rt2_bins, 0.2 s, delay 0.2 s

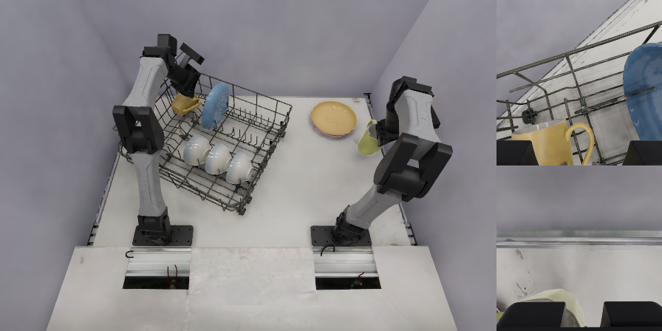R 287 -448 158, 1 -42 -91, -100 -1 -1, 4. L 517 248 166, 45 -34 -83, -69 -72 -8, 25. Camera -191 10 855, 49 0 -87, 0 -100 0

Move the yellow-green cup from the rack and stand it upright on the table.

0 126 129 123 128 130 128 255 128 128 126 129 129 128 169
